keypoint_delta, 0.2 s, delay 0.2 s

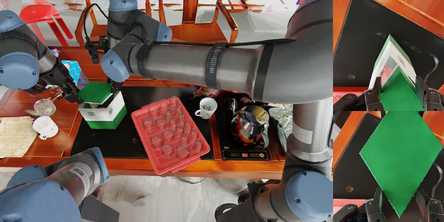R -215 544 496, -31 94 -16, -45 1 89, 48. L -330 543 445, 16 98 9, -44 -1 90, 48. Camera 753, -1 82 57, 100 1 0

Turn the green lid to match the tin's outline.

R496498506505499501498498487 L507499493497500497503500511
